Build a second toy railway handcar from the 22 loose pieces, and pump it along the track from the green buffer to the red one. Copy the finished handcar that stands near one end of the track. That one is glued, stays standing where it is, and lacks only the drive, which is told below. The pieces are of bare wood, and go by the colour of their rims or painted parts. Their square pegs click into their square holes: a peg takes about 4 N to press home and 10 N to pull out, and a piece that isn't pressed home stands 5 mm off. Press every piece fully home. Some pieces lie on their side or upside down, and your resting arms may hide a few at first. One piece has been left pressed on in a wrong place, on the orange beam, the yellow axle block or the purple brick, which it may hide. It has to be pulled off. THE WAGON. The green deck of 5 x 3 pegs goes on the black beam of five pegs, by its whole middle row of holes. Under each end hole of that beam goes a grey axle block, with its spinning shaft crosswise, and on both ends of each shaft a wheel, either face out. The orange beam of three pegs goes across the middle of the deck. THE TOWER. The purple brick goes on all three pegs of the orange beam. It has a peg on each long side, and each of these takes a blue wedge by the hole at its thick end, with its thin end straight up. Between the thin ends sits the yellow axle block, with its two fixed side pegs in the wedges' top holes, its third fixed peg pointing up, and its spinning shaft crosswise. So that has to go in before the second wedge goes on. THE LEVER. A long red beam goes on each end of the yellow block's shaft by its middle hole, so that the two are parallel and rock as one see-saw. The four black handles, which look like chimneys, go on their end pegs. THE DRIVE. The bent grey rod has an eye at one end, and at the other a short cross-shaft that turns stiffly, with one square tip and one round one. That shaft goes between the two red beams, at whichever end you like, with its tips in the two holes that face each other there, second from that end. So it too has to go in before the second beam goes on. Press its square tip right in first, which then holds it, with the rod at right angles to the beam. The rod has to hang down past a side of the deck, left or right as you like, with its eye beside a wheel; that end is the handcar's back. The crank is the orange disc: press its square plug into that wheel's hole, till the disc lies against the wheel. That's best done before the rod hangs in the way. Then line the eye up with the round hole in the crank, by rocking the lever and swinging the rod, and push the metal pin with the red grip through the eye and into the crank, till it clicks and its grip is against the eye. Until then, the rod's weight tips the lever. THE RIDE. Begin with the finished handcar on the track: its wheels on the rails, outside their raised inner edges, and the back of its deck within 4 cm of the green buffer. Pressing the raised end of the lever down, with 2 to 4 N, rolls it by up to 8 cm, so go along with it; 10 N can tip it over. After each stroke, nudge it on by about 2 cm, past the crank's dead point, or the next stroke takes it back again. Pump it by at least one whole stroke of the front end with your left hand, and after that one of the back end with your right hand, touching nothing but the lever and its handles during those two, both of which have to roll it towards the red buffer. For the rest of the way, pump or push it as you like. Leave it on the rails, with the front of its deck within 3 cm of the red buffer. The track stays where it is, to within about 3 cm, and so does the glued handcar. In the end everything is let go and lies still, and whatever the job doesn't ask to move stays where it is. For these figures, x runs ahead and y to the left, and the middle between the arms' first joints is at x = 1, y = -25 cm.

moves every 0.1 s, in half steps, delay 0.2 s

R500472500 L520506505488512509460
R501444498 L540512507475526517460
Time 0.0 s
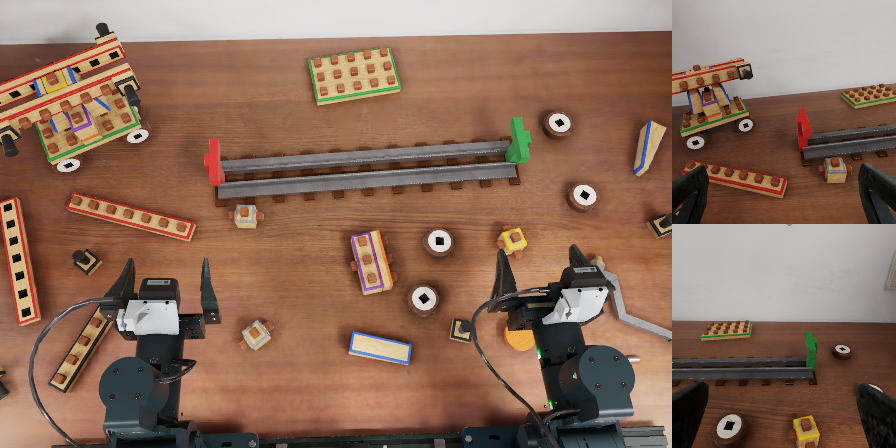C569 R567674307494509599600502505095 L445677304495511599599510503095

R501408498 L573520515458550530475
R501372498510500501500 L600506518453570539493
R501398498511500500500 L621506523454590541500
R501436498510500501500 L631514526457602538500
R501466498506500500500 L637526526460610529500
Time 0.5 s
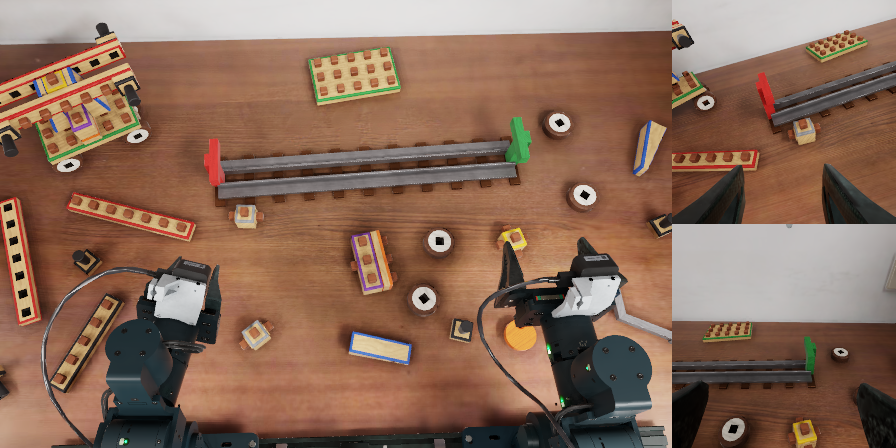C569 R567664307494512599600502505095 L457686306520545587593519469050

R501470498506500500500 L645534527466614520500
R499470497506500500500 L646548523472614507500
R499468497506500500500 L645556521476608496500
R501472498506500500500 L626556514485586488500
R499482497 L609548515495566483500
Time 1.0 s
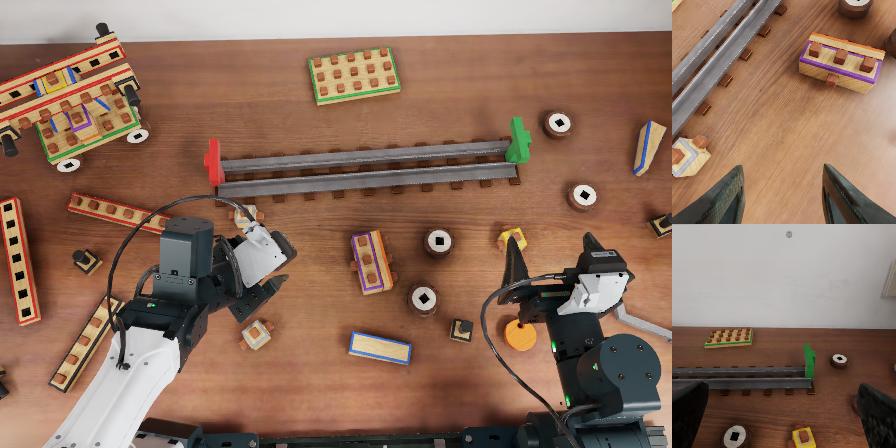C569 R567662307494511599600502505095 L483702309556575534549503413050

R498492499 L584532514503542486500
R500496500 L566522517506524489500
R500496500 L543504517510514491500
L526494516506508494500
L514488513504504495500
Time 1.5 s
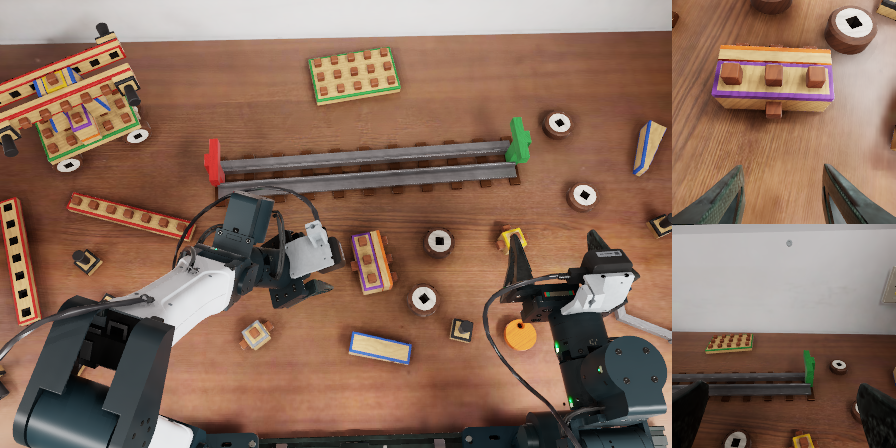C569 R567660307494509599600502506095 L498713310566573514524497403050

L514488513504504495500
L514488513504504495500
L514488513504504495500
L511490512502504494500
L506494506
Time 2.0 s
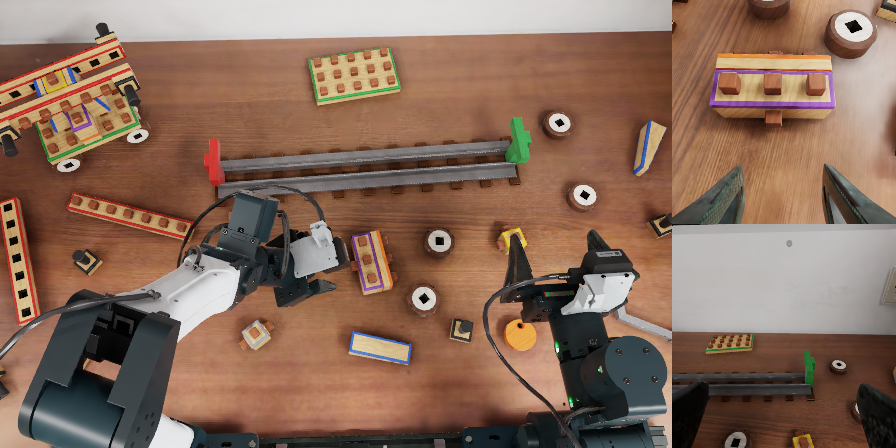C569 R567660307494509599600502506095 L499712311567573514523498403050

L503498503
hold
hold
hold
hold
